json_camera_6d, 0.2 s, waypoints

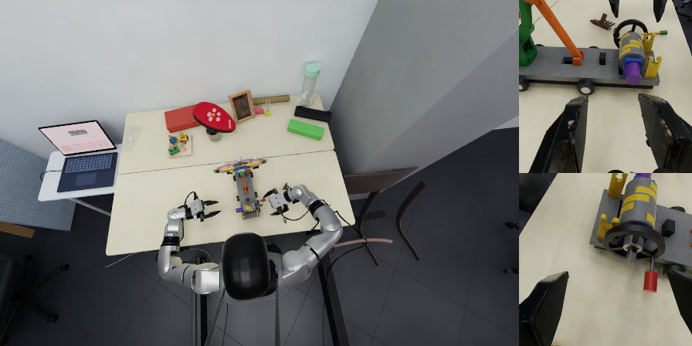R 41 145 933, -73 44 53, -41 -89 18, 75. L -184 148 908, 90 -16 40, 32 88 -37, 37. Camera 994, -2 -38 -93
{"right": {"position": [0.041, 0.145, 0.933], "rotation": [-0.551, 0.088, -0.830, -0.410, -0.895, 0.178], "gripper": 0.075}, "left": {"position": [-0.184, 0.148, 0.908], "rotation": [0.294, -0.456, -0.840, 0.315, 0.876, -0.365], "gripper": 0.037}}

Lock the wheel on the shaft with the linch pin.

{"right": {"position": [0.047, 0.152, 0.932], "rotation": [-0.541, 0.209, -0.814, -0.509, -0.853, 0.119], "gripper": 0.068}, "left": {"position": [-0.213, 0.138, 0.897], "rotation": [0.176, -0.444, -0.878, 0.378, 0.855, -0.357], "gripper": 0.038}}
